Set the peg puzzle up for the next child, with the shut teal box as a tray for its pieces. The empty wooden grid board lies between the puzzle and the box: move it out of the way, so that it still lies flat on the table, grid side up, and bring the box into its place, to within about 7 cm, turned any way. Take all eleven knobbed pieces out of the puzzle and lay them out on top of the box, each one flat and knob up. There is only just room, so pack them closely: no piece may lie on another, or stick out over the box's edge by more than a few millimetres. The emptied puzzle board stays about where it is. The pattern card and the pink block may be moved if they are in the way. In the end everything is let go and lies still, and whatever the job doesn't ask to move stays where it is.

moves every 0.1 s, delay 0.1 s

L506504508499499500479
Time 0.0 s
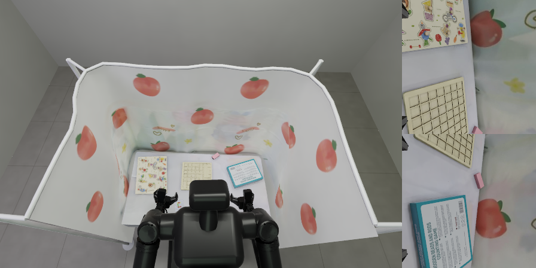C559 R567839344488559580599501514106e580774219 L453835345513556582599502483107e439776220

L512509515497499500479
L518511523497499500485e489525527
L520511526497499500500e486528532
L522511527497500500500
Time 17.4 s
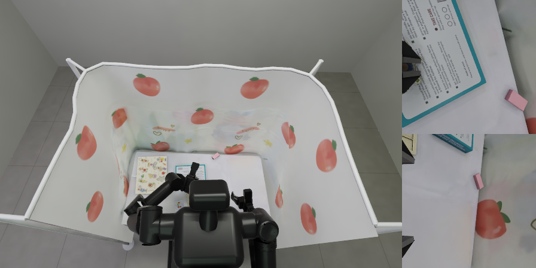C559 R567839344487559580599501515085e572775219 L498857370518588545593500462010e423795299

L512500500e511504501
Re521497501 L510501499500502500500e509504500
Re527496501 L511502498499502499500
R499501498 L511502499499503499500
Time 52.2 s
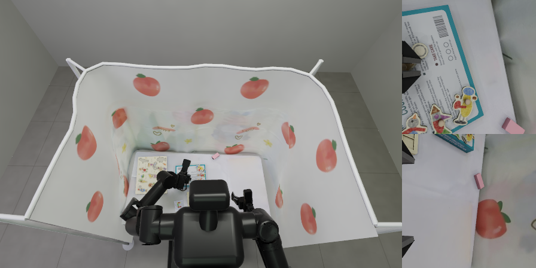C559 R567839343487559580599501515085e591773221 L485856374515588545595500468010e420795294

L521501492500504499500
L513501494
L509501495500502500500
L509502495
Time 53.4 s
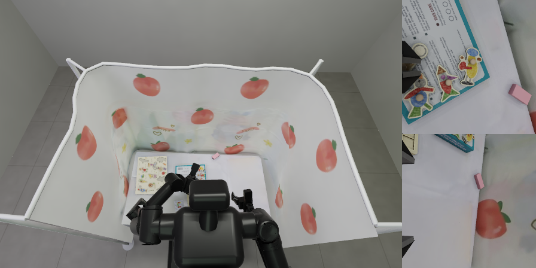C559 R567839343487559580599501515085e591773221 L496858369519588544592500461010e425797295

hold
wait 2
L500504499
L500507499
L500508499
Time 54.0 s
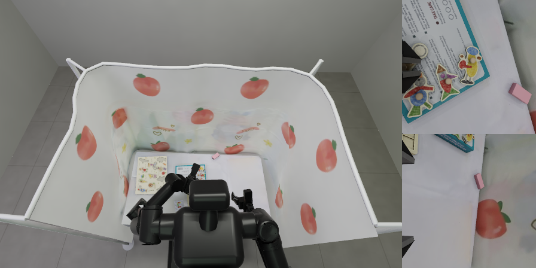C559 R567839343487559580599501515085e591773221 L497859369519588544592500460010e426797295

L500507500
L500507500
L500507500
L500504500
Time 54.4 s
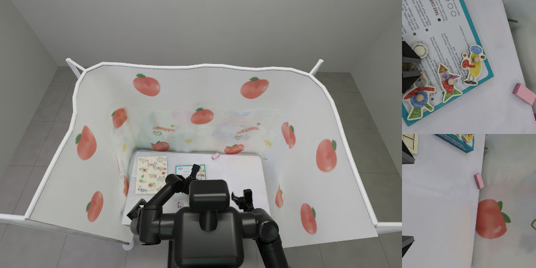C559 R567839343487559580599501515085e591773221 L497862369519588544592500460010e426798294

hold
hold
hold
L500500501500501500511
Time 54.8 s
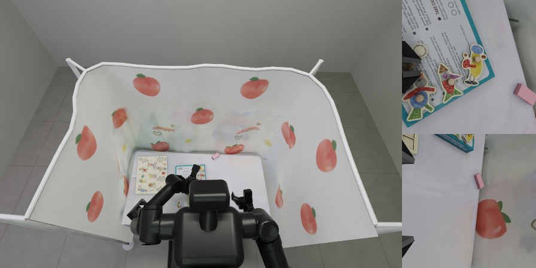C559 R567839343487559580599501515085e591773221 L497862369519588544592500461010e426798294

L500499501500501500511
L498493502500498500508
L498488501500496500500
L493487504500494500500
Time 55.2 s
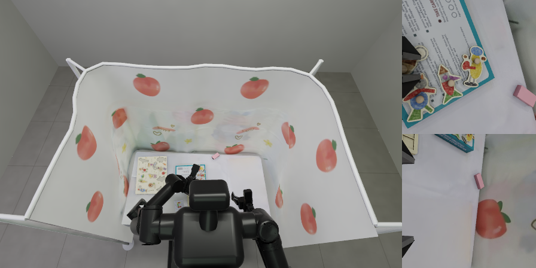C559 R567839343487559580599501515085e591773221 L496860369518588544593500463020e426798294

L487490506500493500500
L477493510500491500500
L471496512500489499500
L467498514501489500500
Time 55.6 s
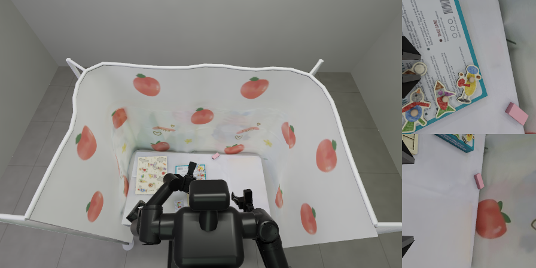C559 R567839343487559580599501515085e591773221 L488857373512588546597500475020e425798292

L467500513500491500500
L467500513500491500500
L466500514500490500500
L467500513500489500500
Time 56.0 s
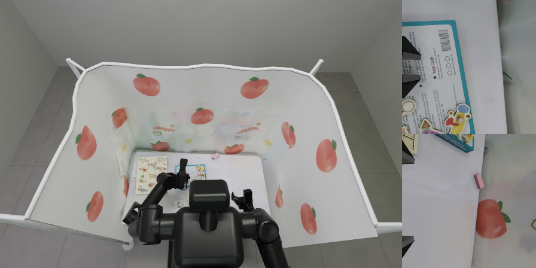C559 R567839343487559580599501515085e591773221 L475857378506588547599500488020e422797290

L466500514500489500500e500501495
L467500513500489500500e501501496
L468500513500489500500
L469501513500490499500
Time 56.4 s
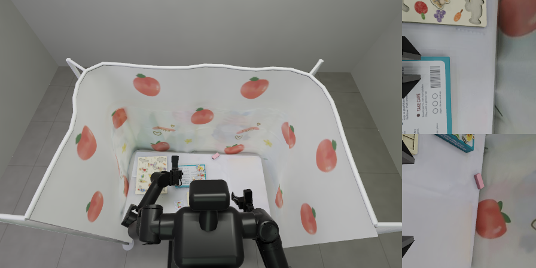C559 R567839343487559580599501515085e591773221 L461857383498588548600500504020e421797289

L468501514500490499500
L466501514500489500500
L467501515500489500500
L468503515501489500500
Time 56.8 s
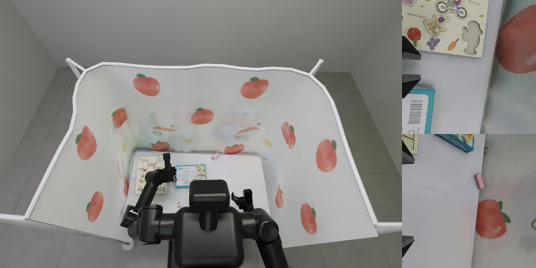C559 R567839343487559580599501515085e591773221 L448858388491588546598500519020e420796290

L468503515501489500500
L469505514500489500500
L469505515500489500500
L469505515501490500500
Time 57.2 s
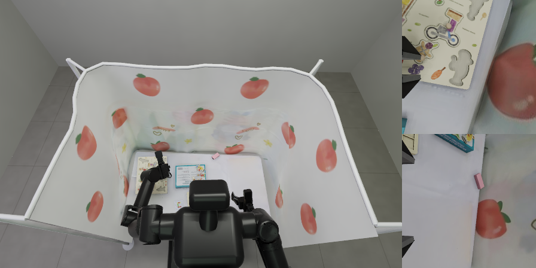C559 R567839343487559580599501515085e591773221 L435861393483588544594501534020e420796293

L469506516501490500500
L482503510500494500500e506501507
L485501509501494499500e506501507
L484503510501493498500
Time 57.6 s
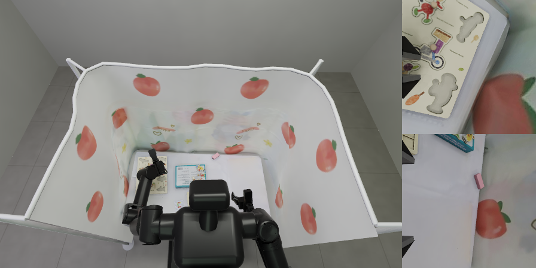C559 R567839343487559580599501515085e591773221 L426863397479588543590500544020e421795296

L481504510500493500500
L490500507501497500500
L492500506501498500500
L490501506500497500500
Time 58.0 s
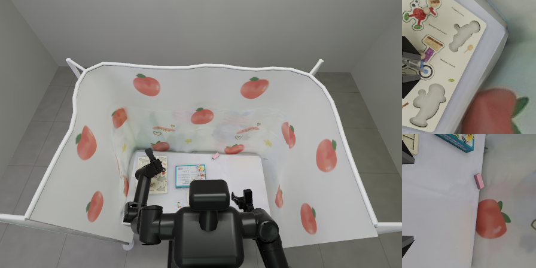C559 R567839343487559580599501515085e591773221 L420865400476588541587501549020e422795298

L490501506500496500500
L492499506501497499500
L494500505501498499500
L493500505501498500500
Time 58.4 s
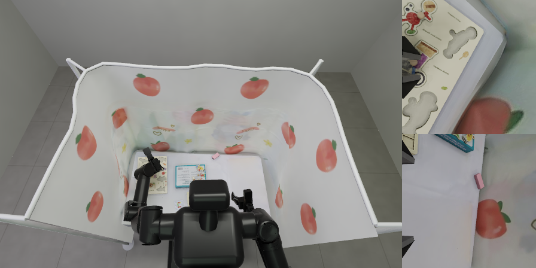C559 R567839343487559580599501515085e591773221 L417866401475588540585500553020e422794300

L493499505501498500500
L494499504500498500500
L495499504
L498499503
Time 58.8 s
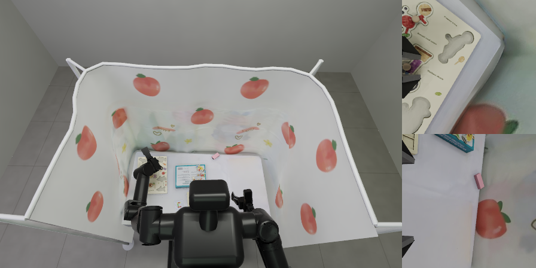C559 R567839343487559580599501515085e591773221 L414866402473588539583501555020e422794301

L500499502
L501499502
L501499502
L500498502
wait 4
L500503500
L500506500
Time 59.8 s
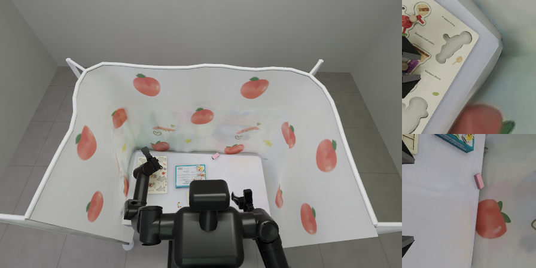C559 R567839343487559580599501515085e591773221 L414866403473588540583500555020e422794301

L500508499
L502508499500499500500
L502508499
L502508499
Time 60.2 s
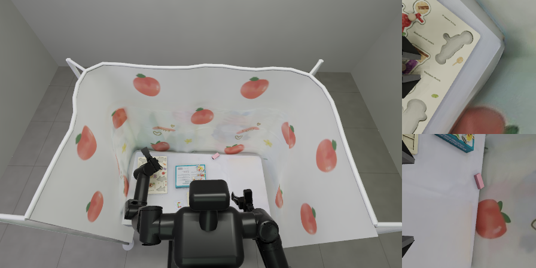C559 R567839343487559580599501515085e591773221 L414869403473588540583500556020e423794302

L501505499
hold
hold
hold
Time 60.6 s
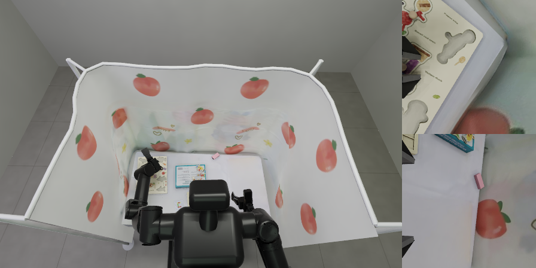C559 R567839343487559580599501515085e591773221 L414870402473588540583500556020e423794302

L501501499500500500487
L501501499500500500487
L500501499500500500493
L500500499
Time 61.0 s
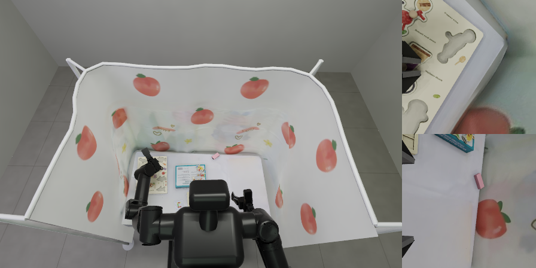C559 R567839343487559580599501515085e591773221 L414870403473588540583500556010e423794302

L500499499
L500497500
L500490500500503500500
L500483501500507500500
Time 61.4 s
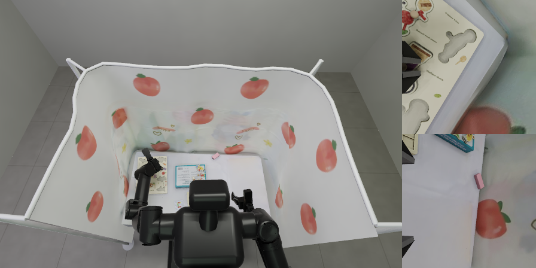C559 R567839343487559580599501515085e591773221 L415868402474588540584500554010e422794301

L504477500500510500500
L510474498501511500500
L517477497501514501500
L522482495500516501500
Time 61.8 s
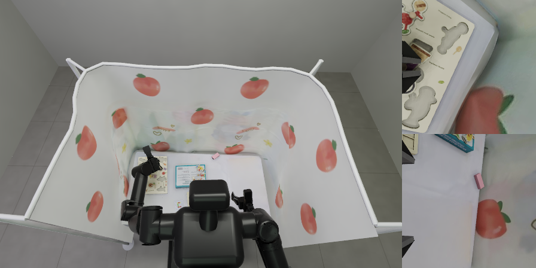C559 R567839343487559580599501515085e591773221 L420859402481588544592500540010e418792299

L528489494500515500500
L530493494500513500500
L532498493500513500500
L533499494500513500500
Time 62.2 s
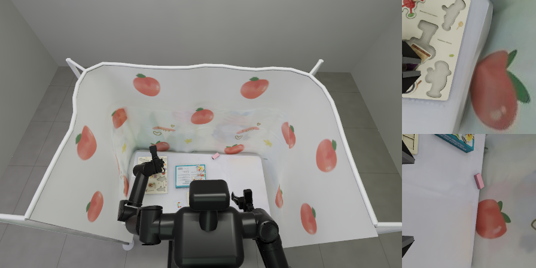C559 R567839343487559580599501515085e591773221 L433856400491588548598499520010e416792298

L532500493500513501500
L533499494500514501500
L532499495500514500500
L532498496500513500500
